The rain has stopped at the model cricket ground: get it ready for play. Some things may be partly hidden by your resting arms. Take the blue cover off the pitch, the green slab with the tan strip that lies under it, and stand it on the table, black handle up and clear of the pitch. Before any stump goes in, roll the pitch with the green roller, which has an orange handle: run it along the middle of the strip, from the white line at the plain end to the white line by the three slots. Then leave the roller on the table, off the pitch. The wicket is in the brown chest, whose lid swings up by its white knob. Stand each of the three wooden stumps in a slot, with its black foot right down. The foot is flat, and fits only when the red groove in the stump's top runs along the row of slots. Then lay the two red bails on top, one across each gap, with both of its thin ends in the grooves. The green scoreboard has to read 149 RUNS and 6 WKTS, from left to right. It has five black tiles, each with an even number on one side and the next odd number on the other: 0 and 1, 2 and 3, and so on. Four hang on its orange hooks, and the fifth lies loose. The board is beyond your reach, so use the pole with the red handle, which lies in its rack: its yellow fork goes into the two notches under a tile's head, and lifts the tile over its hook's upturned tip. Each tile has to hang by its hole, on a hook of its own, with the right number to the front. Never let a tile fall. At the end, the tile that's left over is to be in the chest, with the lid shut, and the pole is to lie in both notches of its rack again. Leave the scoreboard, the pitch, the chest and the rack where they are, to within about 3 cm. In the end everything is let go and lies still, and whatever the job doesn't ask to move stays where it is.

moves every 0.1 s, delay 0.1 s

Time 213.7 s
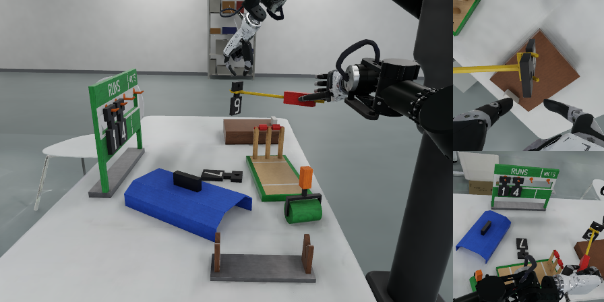C520 R511533516512599504424506565032e580451492 L552545479426544551562514577020e585530367

Re501499495
hold
hold
hold
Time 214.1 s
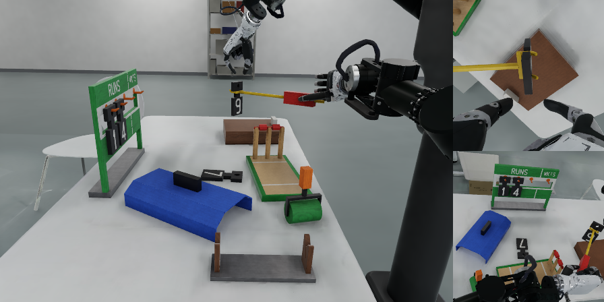C520 R511533516512599504424506565032e581451491 L552545479426544551562514577020e585530367

hold
hold
hold
hold
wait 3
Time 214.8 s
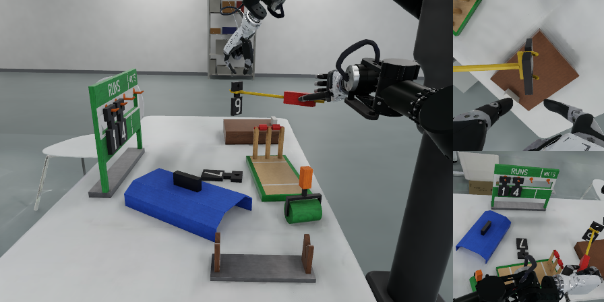C520 R511533516512599504424507565033e581450491 L552545479426544551562514577020e585530367

hold
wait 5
R501499499500492501536 L495502494502497501490
R503499498501485501536 L490503489503494503490
R505498499501484501517 L479506485501490502490
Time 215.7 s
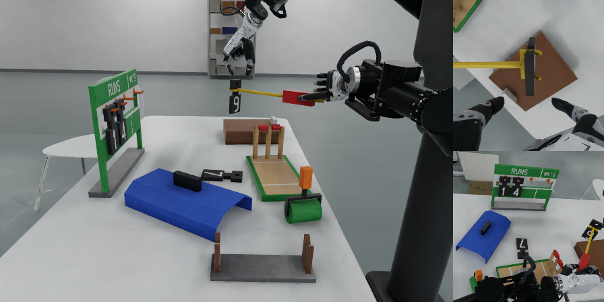C520 R512533516511599506417506555064e582448491 L549545478423540550559514580020e586531366

R504498498501485501505 L471505485500488500490
R503498500501491501500 L478504489500492500490
R503498499501490501500e505491512 L479504490500492500490
R503499499501486501500e506490517 L471504486500489500490
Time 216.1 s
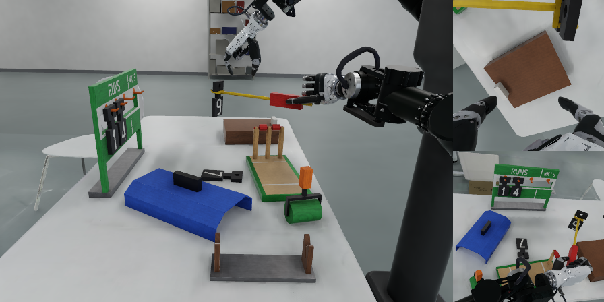C520 R513533515508599511408504538065e585444492 L539546472417540538547513587020e588531365

R503499499499491500500 L478502490500492500490
R503499499500491500500 L479503491500492500490
R503499498501486501500 L471502488500490501490
R503499500500490501500e505494514 L478502491500492500490
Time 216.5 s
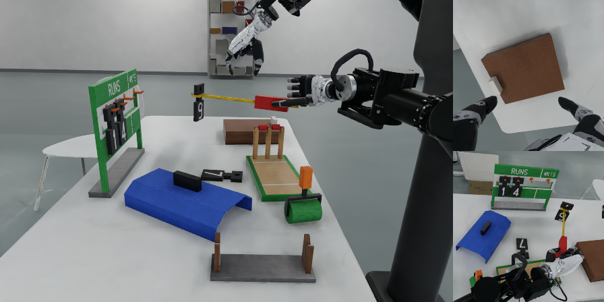C520 R515533515506599512402503521065e587441497 L528546467412539526534513593020e588532366

R503499500500491501500e504495516 L478502492500492500490
R503499499500487501500 L471502489500490501490
R503499499500490500500 L477501491500492501490
R502499500501491501500 L478500492500492500490
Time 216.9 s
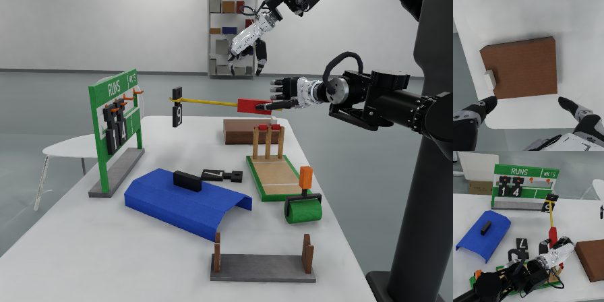C520 R516533514503599513400503506065e589439501 L518547463409539515522513597020e587532369

R502499499501488501500 L473500490501490500490
R503499499500491500500 L478501492500493501490
R502499500500491501500 L482501495500495501490e491494503
R502499499501489501500 L481500495500495500490e490493504
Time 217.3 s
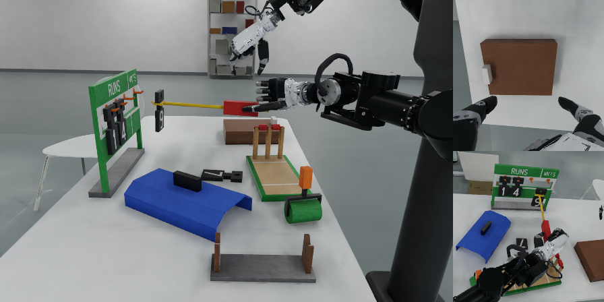C520 R517532514500599515401501489065e590438503 L509548459408538506511512599020e586532371

R503500500501491501500 L482499494500495501490
R501499499500494501500 L489499497500497500490
R502499499500493500500 L491500500
R502499499501491501500 L490500500
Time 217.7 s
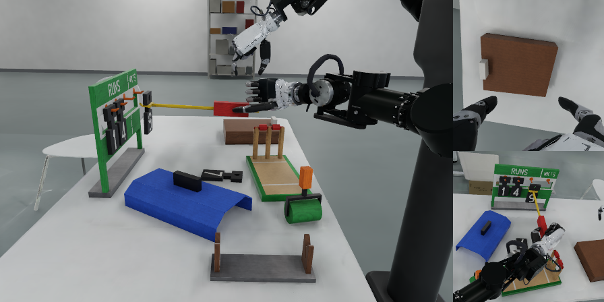C520 R518532513497599516403501477065e591437505 L504548458408538501507512599020e583530372

R502500500501492501500 L491499500
R501500500500494500500e502500509 L493499500
R500500500500496500500e502500509 L496499501
R501499499500491501500 L498500501
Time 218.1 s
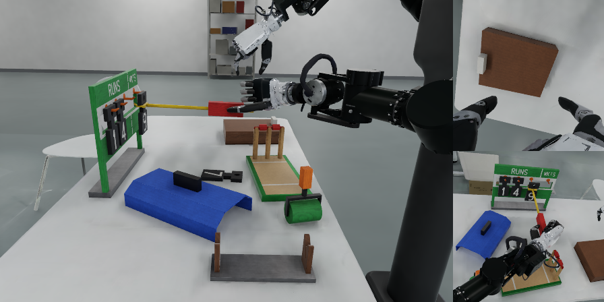C520 R519532513495599516405501468065e591437507 L501548457408538501506512599020e582530373

R503499498501485501500
R505500500501484501500
R504500499500484501500
R502501500500491500500
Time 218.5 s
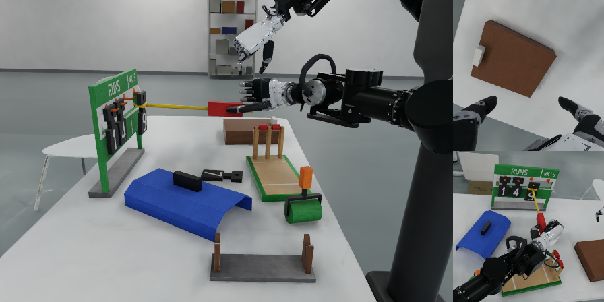C520 R520532512490598516416500446065e592437510 L501548458408538501506512599020e582529374

hold
hold
hold
L497500499
L493499499501500501490
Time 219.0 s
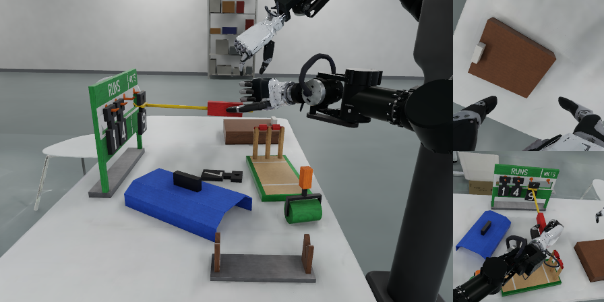C520 R520532512490598516417500444066e592437512 L501548458408538501507512599020e582529374

L491499499
L492500500
L495500501
L497500498
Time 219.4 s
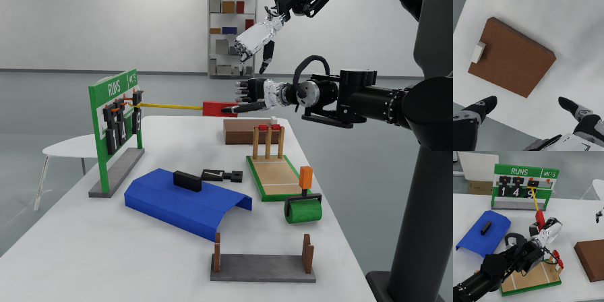C520 R520532512490598516417500444066e592437512 L497548457407537502507511599020e581529374

L498500496
L498501495
L497501499
L496501501
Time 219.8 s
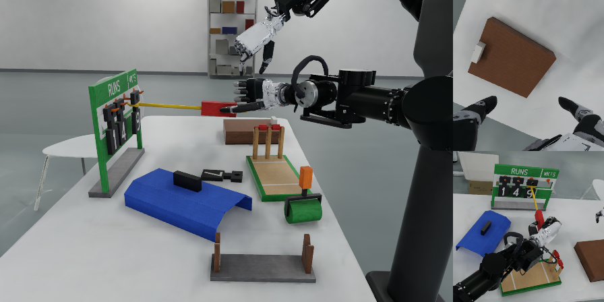C520 R520532512490598516417500444066e592437512 L496548457407537502506512599020e581528374

L497499502
L499499501
hold
hold
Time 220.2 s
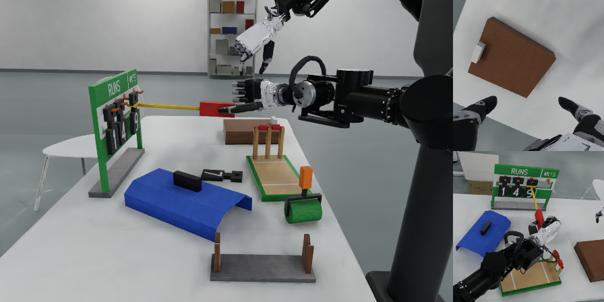C520 R520532512490598516417500444066e592437512 L496548457407537502506512599020e580528375

hold
L496500500
L492501500501500500490
L491501500
L492501501
L495503501
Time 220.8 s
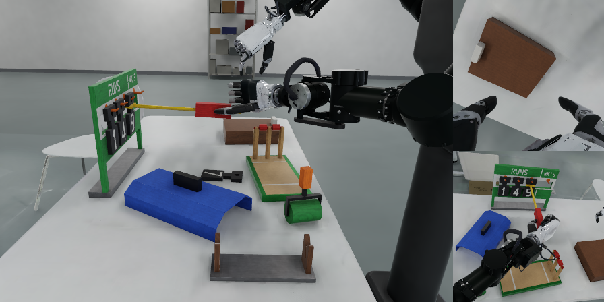C520 R520532512490598516417500444066e592437512 L493549457407538502506511599020e579527376

L499506501
L500509501
L501510502
L504507501
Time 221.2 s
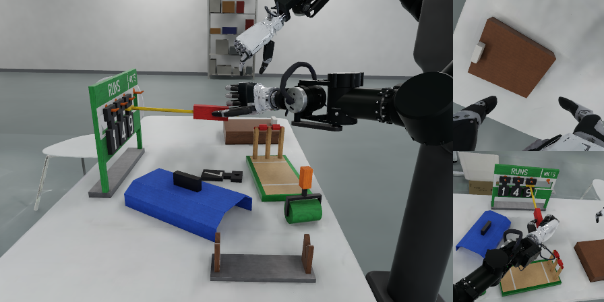C520 R520532512490598516417500444066e592437512 L492551457407537502506510599020e579528377

L507504501
L508503500
L507504498
L507504498
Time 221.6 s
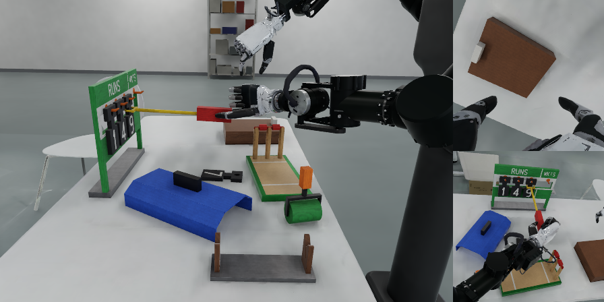C520 R520532512490598516417500444066e592437512 L495552458407537502507510599020e580529377

L507504498
L505504498
L505503498
L506503498
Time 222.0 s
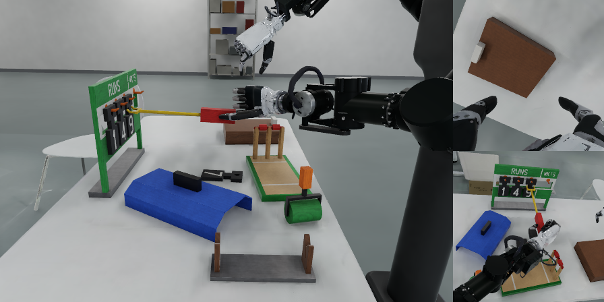C520 R520532512490598516417500444066e592437512 L497552458407537502506510599020e582529376

L506503498
L503502498
L502501499e497497496
L501501499
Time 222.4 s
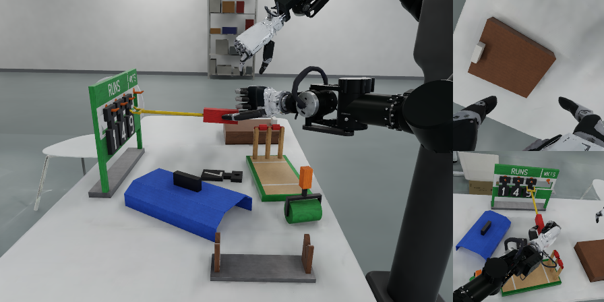C520 R520532512490598516417500444066e592437512 L499553458408538502507510599020e582530375

L499498498
L499499498
hold
hold
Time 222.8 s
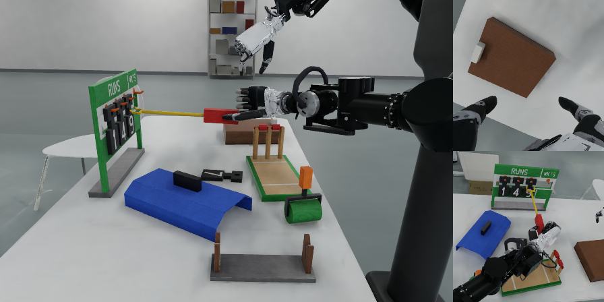C520 R520532512490598516417500444066e592437512 L498553457407537502506511599020e582530374

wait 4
L514499499
L527498498501501500490
L532500491501505499490
L531500483500506499490
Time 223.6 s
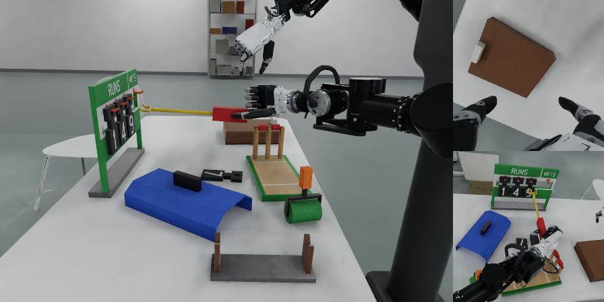C520 R520532512490598516417500444066e592437512 L507551457407537506510509599020e585530369

L530500479499506499490
L518501486499504499490
L518501486499504499490
L527498485500506499490e519500476
